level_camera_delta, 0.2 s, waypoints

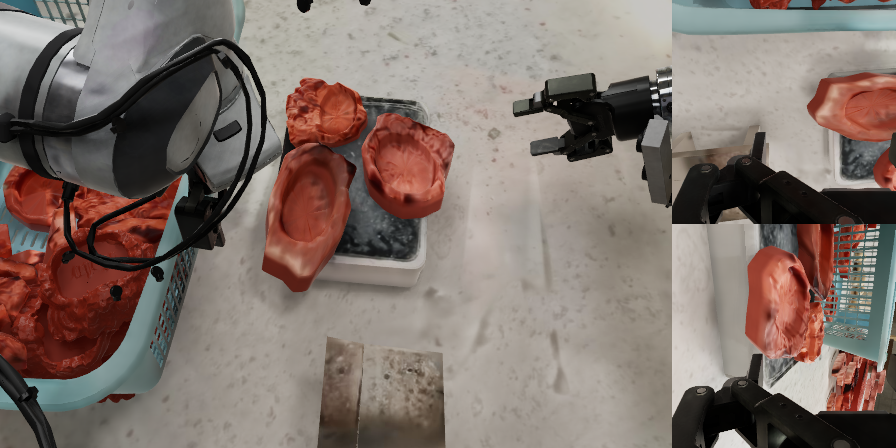R 249 746 531, -88 47 9, -46 -88 6, 88. L -114 617 346, 0 100 0, 19 0 98, 88. Camera 954, 0 89 46, 100 0 0

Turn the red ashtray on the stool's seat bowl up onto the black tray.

R500502500500500500500 L500500500
